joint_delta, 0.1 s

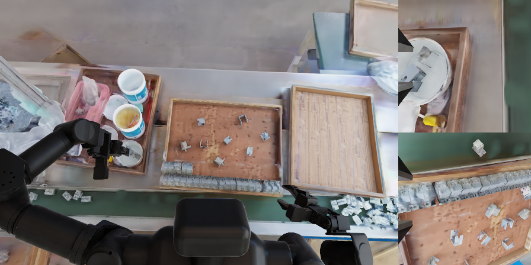R joints 60 -21 -40 -144 13 -7 61, 212 -289 193, 49 49 -72, 87 -22 45, 49. L joints 66 108 42 -98 -49 -48 -23, 365 354 119, 10 -20 -98, -1 98 -20, 37. Camera 47 19 1227, 36 2 -93, 5 -100 0

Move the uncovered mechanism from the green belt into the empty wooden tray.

R521486523498548435490499 L500500500500500500500501
